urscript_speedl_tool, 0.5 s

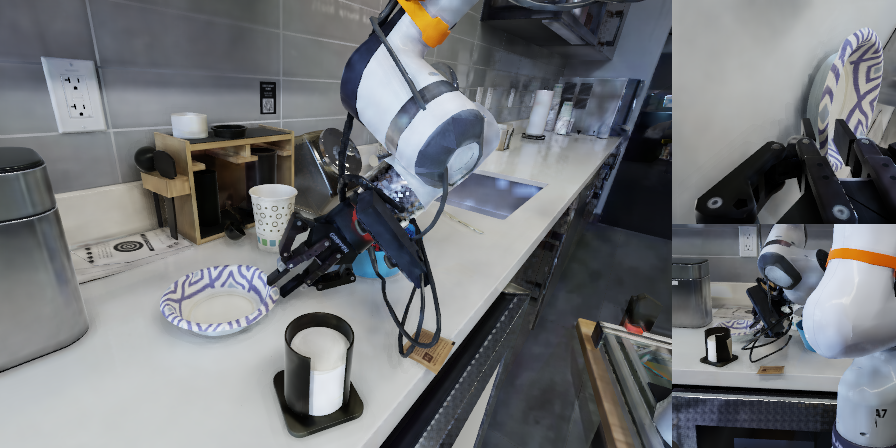R -61 270 415, -74 66 -14, -64 -75 -14, 24. Camera 311, 2 39 92, 100 -6 0

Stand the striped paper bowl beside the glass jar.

speedl(in_tool([0.003, -0.004, 0.024, 0.00, 0.00, -0.01]), a=5)
rq_move(185)
